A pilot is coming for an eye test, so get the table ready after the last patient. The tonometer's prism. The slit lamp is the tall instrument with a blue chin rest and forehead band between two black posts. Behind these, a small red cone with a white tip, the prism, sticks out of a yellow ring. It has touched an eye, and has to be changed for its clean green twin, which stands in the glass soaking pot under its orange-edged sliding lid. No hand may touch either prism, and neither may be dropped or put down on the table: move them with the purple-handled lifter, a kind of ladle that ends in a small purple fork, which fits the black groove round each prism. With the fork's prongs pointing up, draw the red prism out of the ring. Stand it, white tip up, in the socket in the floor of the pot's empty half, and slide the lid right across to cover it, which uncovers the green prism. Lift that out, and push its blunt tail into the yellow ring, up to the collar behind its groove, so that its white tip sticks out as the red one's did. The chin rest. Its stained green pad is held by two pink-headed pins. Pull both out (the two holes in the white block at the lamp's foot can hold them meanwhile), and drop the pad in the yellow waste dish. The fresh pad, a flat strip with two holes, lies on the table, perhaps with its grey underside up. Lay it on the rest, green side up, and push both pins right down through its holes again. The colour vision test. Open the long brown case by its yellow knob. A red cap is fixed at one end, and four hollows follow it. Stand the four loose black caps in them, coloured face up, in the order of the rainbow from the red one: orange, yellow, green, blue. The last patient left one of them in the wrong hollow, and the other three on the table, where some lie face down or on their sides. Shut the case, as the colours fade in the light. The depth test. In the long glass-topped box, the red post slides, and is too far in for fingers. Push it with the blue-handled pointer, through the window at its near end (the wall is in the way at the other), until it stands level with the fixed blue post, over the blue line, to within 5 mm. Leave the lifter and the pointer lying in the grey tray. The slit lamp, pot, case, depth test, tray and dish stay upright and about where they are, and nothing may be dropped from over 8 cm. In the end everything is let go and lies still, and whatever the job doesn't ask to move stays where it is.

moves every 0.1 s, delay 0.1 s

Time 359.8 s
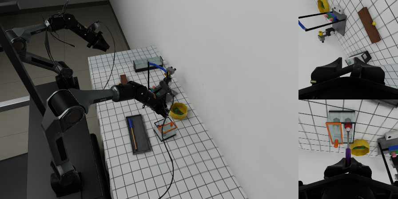C546 R518672400554579528453500588013 L443649489575566500438570535023

R500504499
R501504499
R501504499
R501504499
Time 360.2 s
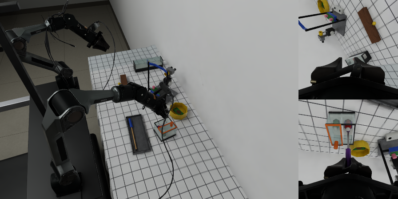C546 R517673400554579528453500588013 L443649489575566500438570535023

R501504499
R501504499
R501504499
R500504499
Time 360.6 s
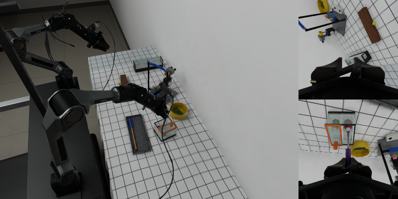C546 R518674400554579529453500588013 L443649489575566500438570535023

R500504499
R500504499
R500504498
R500504498
R500504499
R499504499
R499503499
R500500500
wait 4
R501499499
R501498499
